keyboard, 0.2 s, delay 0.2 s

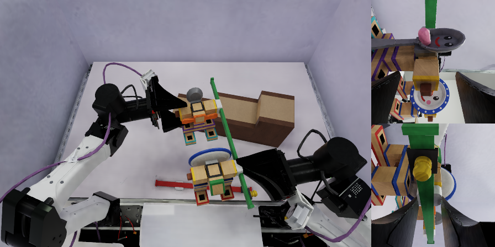R 118 492 172, -98 1 -19, 0 -100 -2, 30. L -17 497 328, 98 -5 18, -5 -100 0, 80. Camera 836, -2 86 51, 100 2 0

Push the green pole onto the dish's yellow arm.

R> x30 L> x55
